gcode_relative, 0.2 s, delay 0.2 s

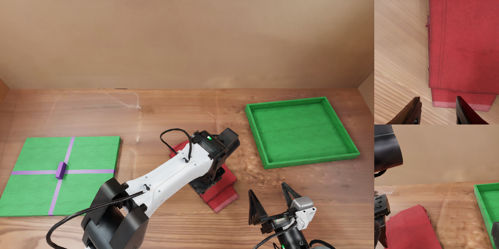R 238 -209 199, 97 24 -2, 24 -96 -17, 97. L 296 -48 88, 0 -1 -100, 63 -78 1, 31. Camera 62 5 783, 55 0 -83, -1 -100 0

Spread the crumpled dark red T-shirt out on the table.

T2 G91 G1 X-0.9 Y1.0 Z-24.6 A0.1 B-0.3 C-1.6 S29.8
